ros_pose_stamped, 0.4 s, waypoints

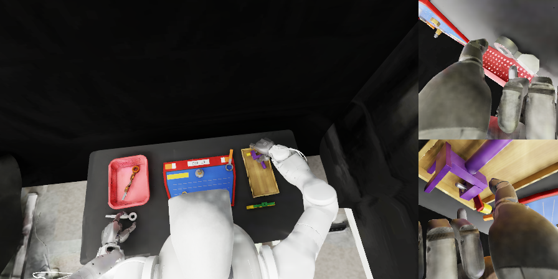R 538 -299 55, 11 6 -99, -96 -24 -12, 60, tips -57 -59 199, -54 -132 199, -26 -77 96, -8 -80 90, 10 -87 79. L 249 387 33, 48 -46 -75, 69 73 -1, 55, tips -53 64 196, -51 128 197, -25 79 99, -6 81 93, 14 87 83. Camera 62 -8 1295, 43 -3 -90, -9 -100 -1
right_pose: {position: {x: 0.5382, y: -0.2988, z: 0.0553}, orientation: {x: -0.787, y: 0.614, z: -0.022, w: 0.058}}
right_gripper: {position: 0.0599}
right_thumb: {thumb_x: -0.0569, thumb_y: -0.0594, thumb_z: 0.1993}
right_index: {index_x: -0.0540, index_y: -0.1316, index_z: 0.1990}
right_middle: {middle_x: -0.0265, middle_y: -0.0771, middle_z: 0.0956}
right_ring: {ring_x: -0.0084, ring_y: -0.0803, ring_z: 0.0904}
right_little: {little_x: 0.0098, little_y: -0.0866, little_z: 0.0791}
left_pose: {position: {x: 0.2493, y: 0.3871, z: 0.0325}, orientation: {x: 0.345, y: 0.869, z: -0.135, w: 0.327}}
left_gripper: {position: 0.0548}
left_thumb: {thumb_x: -0.0532, thumb_y: 0.0641, thumb_z: 0.1963}
left_index: {index_x: -0.0514, index_y: 0.1278, index_z: 0.1971}
left_middle: {middle_x: -0.0247, middle_y: 0.0793, middle_z: 0.0987}
left_ring: {ring_x: -0.0055, ring_y: 0.0810, ring_z: 0.0931}
left_little: {little_x: 0.0138, little_y: 0.0868, little_z: 0.0835}

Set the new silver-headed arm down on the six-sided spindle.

right_pose: {position: {x: 0.5382, y: -0.2987, z: 0.0554}, orientation: {x: -0.787, y: 0.614, z: -0.022, w: 0.058}}
right_gripper: {position: 0.0626}
right_thumb: {thumb_x: -0.0569, thumb_y: -0.0595, thumb_z: 0.1993}
right_index: {index_x: -0.0539, index_y: -0.1313, index_z: 0.1990}
left_pose: {position: {x: 0.2602, y: 0.3765, z: 0.0103}, orientation: {x: 0.344, y: 0.869, z: -0.136, w: 0.328}}
left_gripper: {position: 0.0568}
left_thumb: {thumb_x: -0.0531, thumb_y: 0.0643, thumb_z: 0.1963}
left_index: {index_x: -0.0513, index_y: 0.1275, index_z: 0.1970}
